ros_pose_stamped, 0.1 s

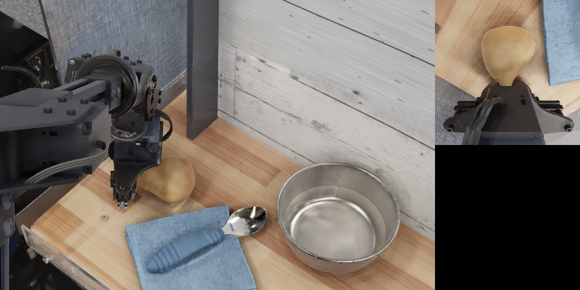R 315 204 14, -5 10 -99, -78 -62 -2, 17. Camera 9 -156 611, 52 40 -76, 61 -79 0
pose: {position: {x: 0.3148, y: 0.2039, z: 0.0136}, orientation: {x: -0.900, y: 0.432, z: 0.045, w: 0.035}}
gripper: {position: 0.0173}

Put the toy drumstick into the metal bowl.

pose: {position: {x: 0.3174, y: 0.2028, z: 0.0246}, orientation: {x: -0.900, y: 0.433, z: 0.043, w: 0.038}}
gripper: {position: 0.0000}
